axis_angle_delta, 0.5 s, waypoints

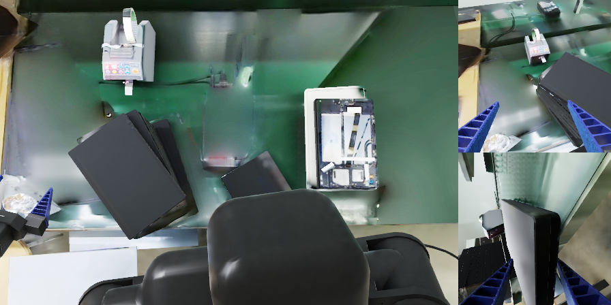R 76 -124 12, 85 34 -40, -37 -16 -92, 63. L 251 414 357, 76 -32 -57, -38 -92 1, 103. Camera 133 22 1122, 16 -2 -99, -15 -99 0

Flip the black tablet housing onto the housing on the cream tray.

right position: 0.2 0.2 4.7; rotation: 0.19 0.16 -0.97 1.0; gripper: 4.1
